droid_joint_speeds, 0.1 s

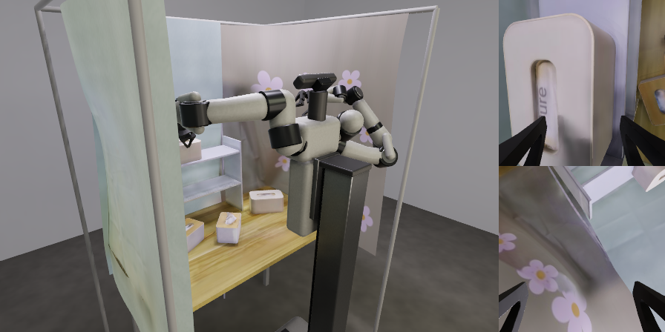R joints 38 59 120 -145 33 -49 -78, 257 -221 569, 82 26 -51, 6 84 54, 89. L joints -71 67 -56 -107 14 21 -54, 525 208 448, 42 -28 -86, -90 -2 -44, 63. Camera -629 809 795, 72 -60 -34, -64 -77 0

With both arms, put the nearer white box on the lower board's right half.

[0.20, -0.11, -0.15, -0.03, 0.23, -0.02, 0.08, 0.00, -0.17, 0.50, -0.21, -0.57, 0.23, 0.04, 0.13, 0.29]
